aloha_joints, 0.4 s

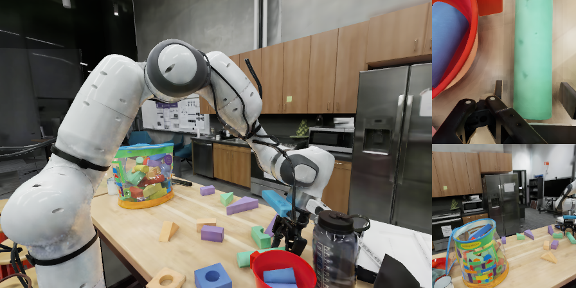R joints -37 30 -3 -109 6 117 6, 408 -326 16, -25 30 -92, 77 63 0, 66. Camera -178 -470 452, 85 51 -15, 51 -86 -3
[-0.650, 0.522, -0.055, -1.908, 0.109, 2.042, 0.111, 0.75]

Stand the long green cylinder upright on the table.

[-0.644, 0.502, -0.056, -1.940, 0.109, 2.065, 0.111, 0.75]
